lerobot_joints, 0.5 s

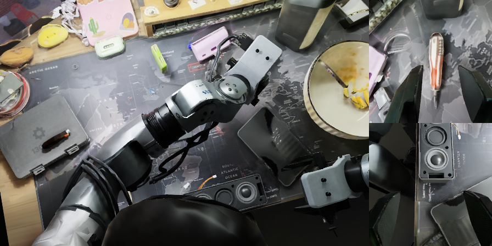R joints -19 -85 30 -9 26 -23 71, 150 -169 98, -23 60 -76, 93 36 0, 63. L joints -67 4 -39 26 -56 51 29, 364 -92 65, 59 -40 -71, -55 -83 1, 37. Camera 120 16 727, 19 2 -98, 13 -99 0
{"right_j1.pos": -19.0, "right_j2.pos": -85.1, "right_j3.pos": 29.8, "right_j4.pos": -9.2, "right_j5.pos": 25.8, "right_j6.pos": -23.1, "right_j7.pos": 71.4, "right_grip.pos": 77, "left_j1.pos": -67.0, "left_j2.pos": 3.9, "left_j3.pos": -39.3, "left_j4.pos": 26.5, "left_j5.pos": -55.8, "left_j6.pos": 51.3, "left_j7.pos": 29.2, "left_grip.pos": 45}

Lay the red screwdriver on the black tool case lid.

{"right_j1.pos": -19.0, "right_j2.pos": -85.1, "right_j3.pos": 29.8, "right_j4.pos": -9.2, "right_j5.pos": 25.8, "right_j6.pos": -23.1, "right_j7.pos": 71.4, "right_grip.pos": 77, "left_j1.pos": -70.9, "left_j2.pos": -4.2, "left_j3.pos": -45.7, "left_j4.pos": 57.4, "left_j5.pos": -45.8, "left_j6.pos": 31.2, "left_j7.pos": 11.0, "left_grip.pos": 42}
